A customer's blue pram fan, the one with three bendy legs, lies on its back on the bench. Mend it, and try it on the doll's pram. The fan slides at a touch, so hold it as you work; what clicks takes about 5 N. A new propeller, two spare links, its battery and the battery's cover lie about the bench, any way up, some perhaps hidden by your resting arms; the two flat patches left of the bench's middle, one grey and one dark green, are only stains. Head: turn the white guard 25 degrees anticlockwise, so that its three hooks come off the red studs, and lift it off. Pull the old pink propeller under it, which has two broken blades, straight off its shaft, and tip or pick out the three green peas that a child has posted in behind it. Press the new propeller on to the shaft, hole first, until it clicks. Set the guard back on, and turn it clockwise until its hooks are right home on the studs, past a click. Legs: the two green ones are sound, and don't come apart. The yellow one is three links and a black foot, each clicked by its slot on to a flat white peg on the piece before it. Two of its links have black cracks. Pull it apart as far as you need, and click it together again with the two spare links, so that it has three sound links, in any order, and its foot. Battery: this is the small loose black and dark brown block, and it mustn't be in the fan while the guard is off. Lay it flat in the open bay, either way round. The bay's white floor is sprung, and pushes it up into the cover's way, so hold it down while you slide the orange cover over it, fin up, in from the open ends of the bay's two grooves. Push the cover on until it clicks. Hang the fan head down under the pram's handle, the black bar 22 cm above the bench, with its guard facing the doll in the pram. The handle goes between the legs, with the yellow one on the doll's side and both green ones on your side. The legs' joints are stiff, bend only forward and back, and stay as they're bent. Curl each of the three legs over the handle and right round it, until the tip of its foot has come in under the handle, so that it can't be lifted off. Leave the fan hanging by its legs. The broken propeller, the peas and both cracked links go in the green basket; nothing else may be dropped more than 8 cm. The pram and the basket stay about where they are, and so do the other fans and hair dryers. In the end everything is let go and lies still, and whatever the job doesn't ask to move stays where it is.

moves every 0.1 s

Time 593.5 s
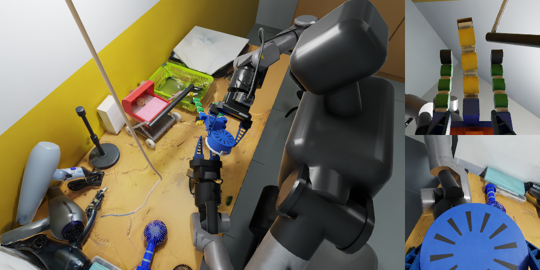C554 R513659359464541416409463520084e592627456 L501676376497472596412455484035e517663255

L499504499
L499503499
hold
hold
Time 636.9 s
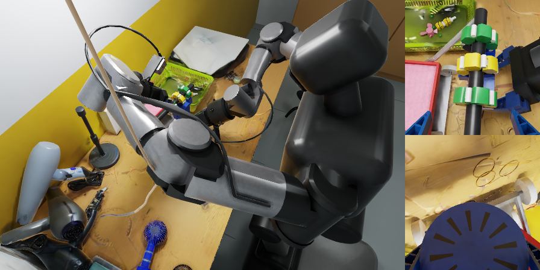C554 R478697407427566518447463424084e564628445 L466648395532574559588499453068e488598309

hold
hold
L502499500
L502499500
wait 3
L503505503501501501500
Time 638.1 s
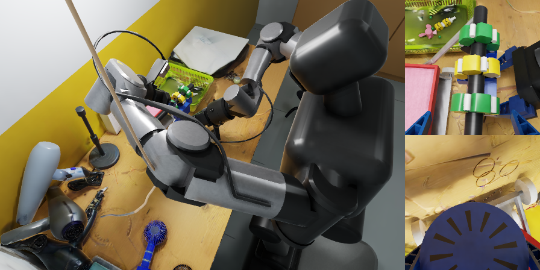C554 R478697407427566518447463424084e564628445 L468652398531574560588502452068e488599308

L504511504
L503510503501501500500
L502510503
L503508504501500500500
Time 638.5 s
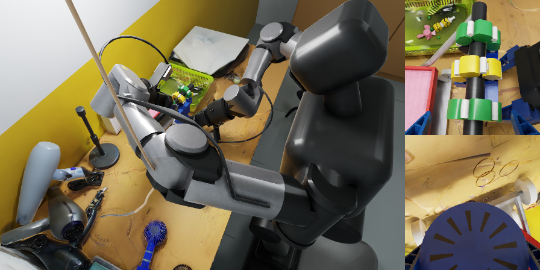C554 R478697407427566518447463424084e564628445 L469656399531573561587503452068e487601307

L503506504
L503507503501501500500
L502506503
L503506503
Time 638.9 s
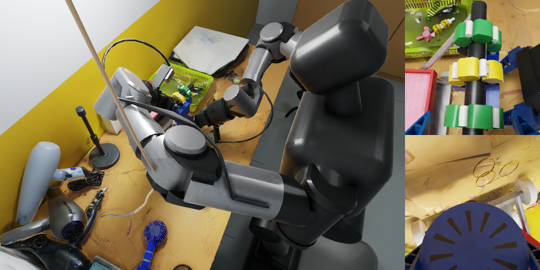C554 R478697407427566518447463424084e564628445 L469658400531572562587504451068e487602307

L502505503501500501500
L502504501
L501503499500500500495
L500504500500500500495
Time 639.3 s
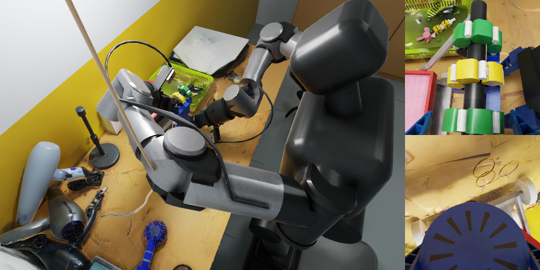C554 R478697407427566518447463424084e564628445 L470660401530572562587505451066e487602307

L500505500
L501505500
L501505500
L501506500
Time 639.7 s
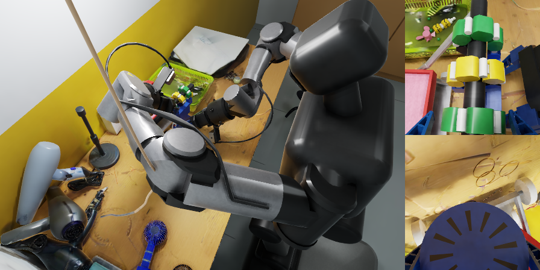C554 R478697407427566518447463424084e564628445 L470661401530572562587506451064e487603307

L501506500
L501506500
L501504500499500498495
L501503499498500496495
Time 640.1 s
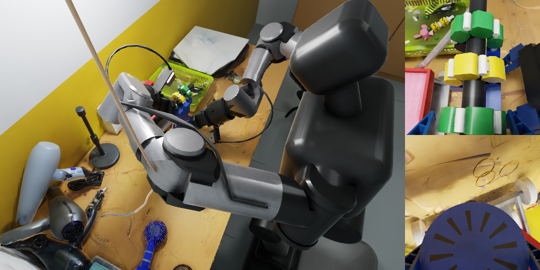C554 R478697407427566518447463424084e564628445 L470663401532572562587503451061e487604308

L500503500496497493490
L500503501494494491490
L500503500494492492490
L499502501495492494490
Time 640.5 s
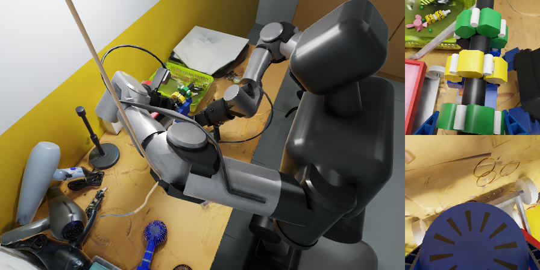C554 R478697407427566518447463424084e564628445 L470663401535573559591490459053e488605312

L499502501495492495495
L499502501495491495495
L500501501498495498495
L500500502500498500505
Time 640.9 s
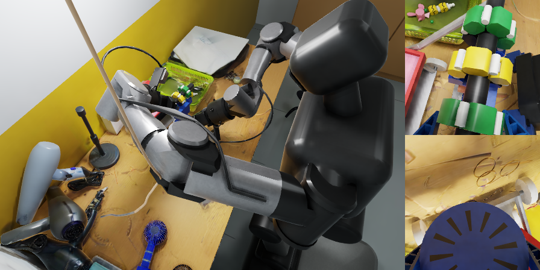C554 R478697407427566518447463424084e564628445 L470664400534574558593483467053e488605312

hold
hold
hold
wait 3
R500500500500500500518 L499500502500500500516
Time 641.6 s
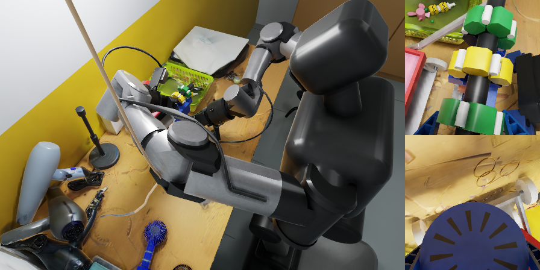C554 R478697407427566518447463424085e564628445 L470664401533574558593483468056e488604312

R500500500500500500518 L499500502500500500516
R501501500500501500514 L500500501500500500510
R502502501
R502502501
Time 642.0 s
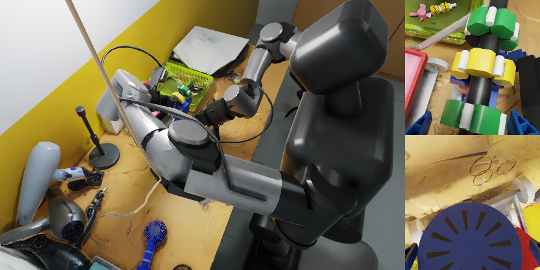C554 R477696407426565518448462423100e563627445 L470664401533574558593483468068e488604312

R502503502
R502503502
R511488500 L494487486504501502500
R519473498 L486475472508501504500
R520465498 L479468466509500505500
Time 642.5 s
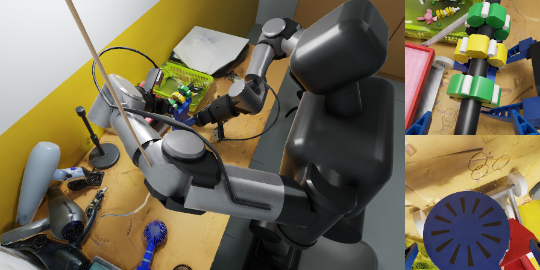C554 R482689406427566518447463424100e565623446 L466657393531572563593489466068e487601302

R521465498 L483469466509501504500
R521465498 L483470466509501504500
R520465497e506467504 L482471466509500504500
R511479499e503475501 L490483481505500502500
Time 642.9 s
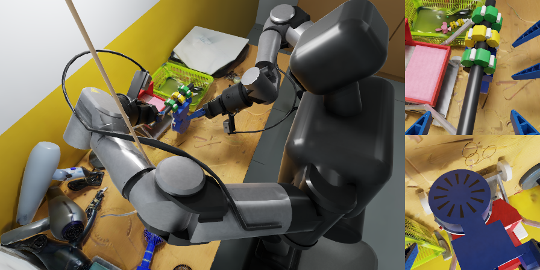C554 R490675403427566518447462424100e567614448 L459645380528565571593499464068e486598288

R503493502 L497495494
R503502504
R502502504
R502502504
R502502504
R502502504
R502502503
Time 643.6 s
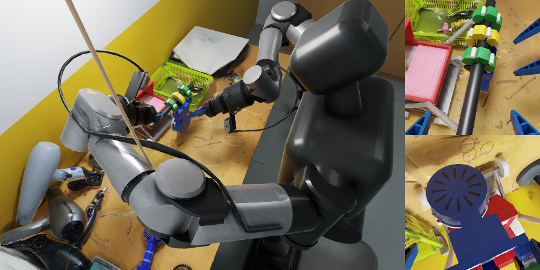C554 R490674403426565518448462424100e567612448 L459645380528565571593500464068e487598287

R502502503
R501502502
R501502502
R501502502
R501502502
R501502502
R501501502
R501501502
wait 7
L501502499e500501496
L502505498503499499500e499505490
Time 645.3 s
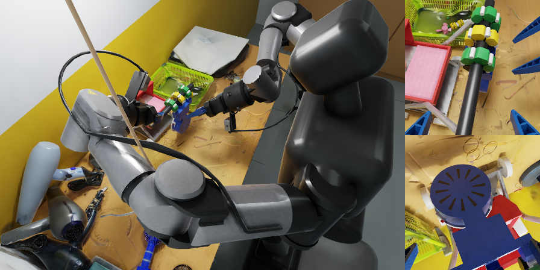C554 R491675404427566519447463424100e567612448 L459645380528564572593500464068e487599286

L502510495506498497500e499510481
L503514491508497496500e500515474
L504516488510495495500e503517467
L505517484511493495500e506518461
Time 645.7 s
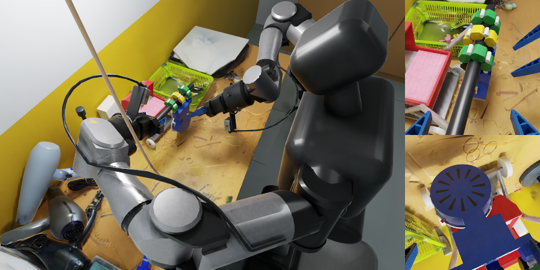C554 R491675404427566519447463424100e567612448 L460650376527552581595499469068e487604275

L505518480510491496500e511517457
L507516477510489496500e516514455
L508516473508488497500e520510454
L509517470505487498500e524504456
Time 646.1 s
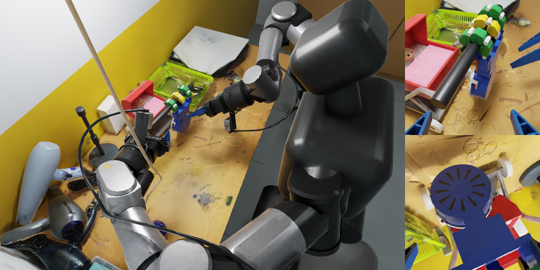C554 R491675404427566519447463424100e567612448 L463657367514539591599499485068e494609257

L511516469503486499500e527498460
L515518469500487499500e528493465
L518519470497488499500e527488471
L520520472494490499500e525484477
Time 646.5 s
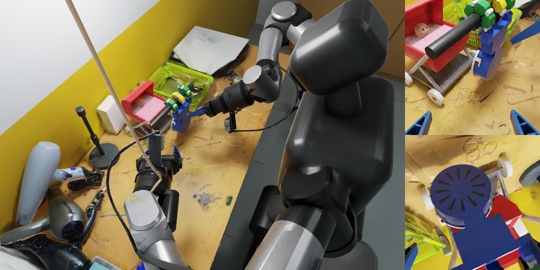C554 R491675404427566519447463424100e567612448 L468663355497540592600499504068e505606243

L522520474493492500500e522483483
L521517478493493500500e519483488
L520516482493495499500e515484493
L516512487494497499500e510488496
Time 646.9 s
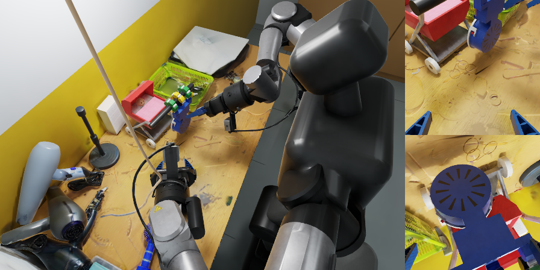C554 R491675404427566519447463424100e567612448 L476670346489548587599500513068e512600239

L510508492496498499500e506493498
L504504497e502498499
hold
hold
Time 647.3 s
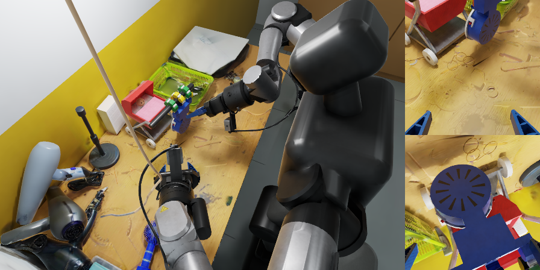C554 R491675404427566519447463424100e567612448 L478671345488551585599500514068e513598238

hold
hold
hold
hold
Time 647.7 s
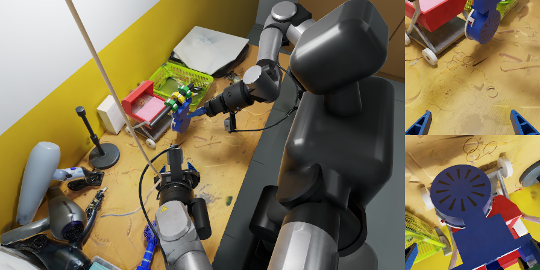C554 R491675404427566519447463424100e567612448 L478672345488551585599500514068e513598238

hold
hold
hold
hold
